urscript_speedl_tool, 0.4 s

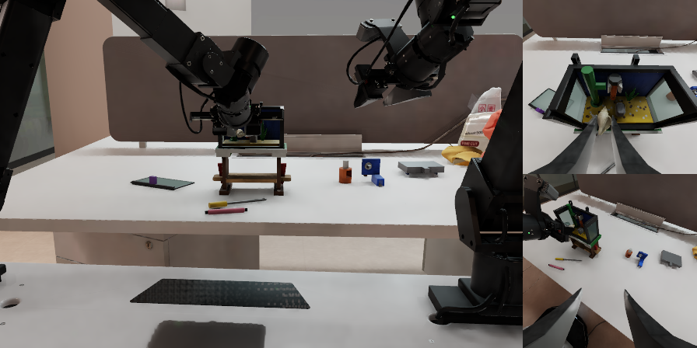R 187 62 787, -37 57 73, 89 0 45, 59. L -43 135 929, 5 50 86, 100 0 -5, 20. Camera 264, 0 23 97, 100 0 0

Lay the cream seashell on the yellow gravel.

speedl(in_tool([0.000, 0.000, 0.000, 0.00, 0.00, 0.00]), a=5) # right
rq_move(79) # right
speedl(in_tool([0.002, -0.003, 0.006, 0.01, 0.00, 0.00]), a=5) # left
rq_move(217) # left
